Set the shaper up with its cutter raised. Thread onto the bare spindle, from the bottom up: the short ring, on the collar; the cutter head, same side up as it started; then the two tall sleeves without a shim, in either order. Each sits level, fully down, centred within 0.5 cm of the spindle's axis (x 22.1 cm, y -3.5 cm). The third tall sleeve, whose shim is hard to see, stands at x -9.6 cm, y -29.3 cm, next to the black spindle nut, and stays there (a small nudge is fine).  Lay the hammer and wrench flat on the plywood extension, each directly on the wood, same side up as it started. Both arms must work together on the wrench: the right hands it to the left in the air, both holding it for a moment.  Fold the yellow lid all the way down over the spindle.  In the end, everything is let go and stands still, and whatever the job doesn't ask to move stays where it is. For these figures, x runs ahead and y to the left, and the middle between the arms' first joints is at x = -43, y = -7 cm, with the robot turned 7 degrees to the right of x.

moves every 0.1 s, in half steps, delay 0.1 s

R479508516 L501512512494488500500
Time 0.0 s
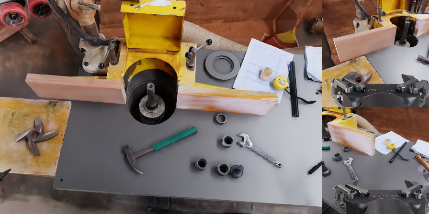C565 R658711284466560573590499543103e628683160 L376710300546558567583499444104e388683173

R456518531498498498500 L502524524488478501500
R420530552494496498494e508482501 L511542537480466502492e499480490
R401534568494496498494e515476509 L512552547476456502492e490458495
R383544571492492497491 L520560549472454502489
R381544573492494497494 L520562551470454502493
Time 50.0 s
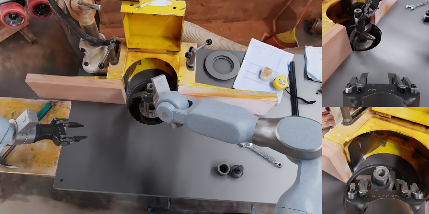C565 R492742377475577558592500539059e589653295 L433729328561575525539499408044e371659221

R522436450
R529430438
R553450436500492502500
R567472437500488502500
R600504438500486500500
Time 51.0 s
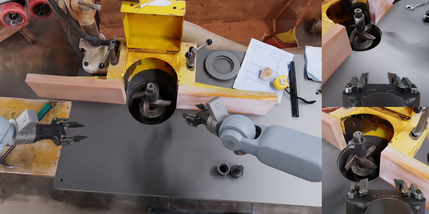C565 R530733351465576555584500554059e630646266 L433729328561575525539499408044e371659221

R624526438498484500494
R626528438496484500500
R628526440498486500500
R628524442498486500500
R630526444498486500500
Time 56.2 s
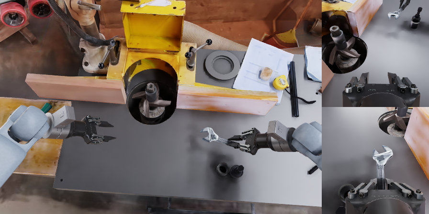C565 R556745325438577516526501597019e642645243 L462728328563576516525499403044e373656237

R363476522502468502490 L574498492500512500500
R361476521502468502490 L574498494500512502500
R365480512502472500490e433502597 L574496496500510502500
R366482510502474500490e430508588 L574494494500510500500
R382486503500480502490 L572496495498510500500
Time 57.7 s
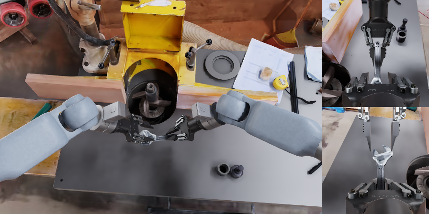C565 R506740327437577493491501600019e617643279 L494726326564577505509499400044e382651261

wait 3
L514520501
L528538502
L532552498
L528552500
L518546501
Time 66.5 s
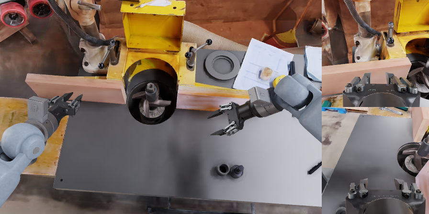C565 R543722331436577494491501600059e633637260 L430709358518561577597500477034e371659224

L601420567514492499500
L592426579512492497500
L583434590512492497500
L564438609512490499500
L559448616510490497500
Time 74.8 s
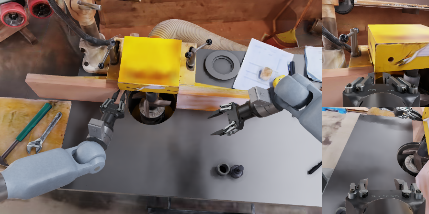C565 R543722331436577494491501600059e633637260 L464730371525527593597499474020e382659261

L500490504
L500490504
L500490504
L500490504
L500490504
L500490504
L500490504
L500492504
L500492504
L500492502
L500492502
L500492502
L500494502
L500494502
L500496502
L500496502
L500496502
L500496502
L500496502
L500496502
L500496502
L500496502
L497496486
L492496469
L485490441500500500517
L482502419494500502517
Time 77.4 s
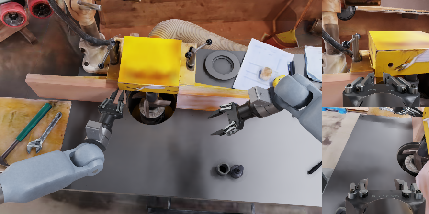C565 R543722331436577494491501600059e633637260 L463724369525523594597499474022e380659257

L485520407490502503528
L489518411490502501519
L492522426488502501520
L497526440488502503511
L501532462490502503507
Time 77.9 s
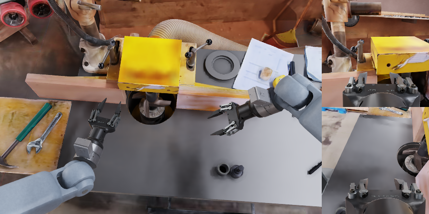C565 R543722331436577494491501600059e633637260 L458718354525522594597500475055e374658241

L502538476490500501500
L503538482490500501500
L502540480490502503500
L502542480490502503500
L501542482490502503500
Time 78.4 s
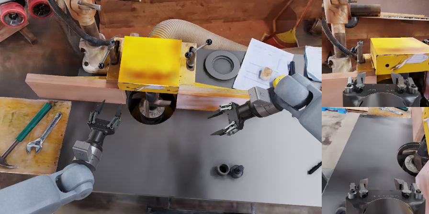C565 R543722331436577494491501600059e633637260 L458719352525523594597500474059e373658239

L501528488492500501500
L502516494
L502510494
L500506496
hold
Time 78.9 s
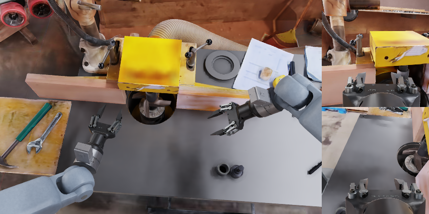C565 R543722331436577494491501600059e633637260 L459722350525526593597499474059e373658239

hold
hold
hold
hold
hold
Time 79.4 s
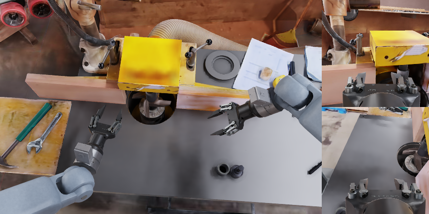C565 R543722331436577494491501600059e633637260 L459722350525526593597499474059e373658239

hold
hold
hold
hold
hold
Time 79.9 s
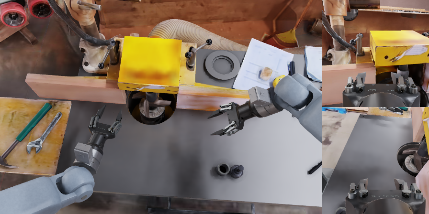C565 R543722331436577494491501600059e633637260 L459722350525526593597499474059e373658239

hold
hold
hold
hold
hold
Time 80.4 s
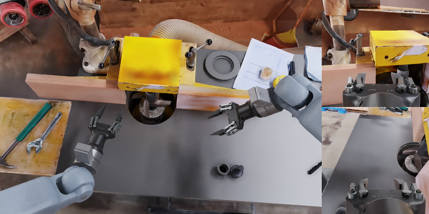C565 R543722331436577494491501600059e633637260 L459722350525526593597499474059e373658239

done
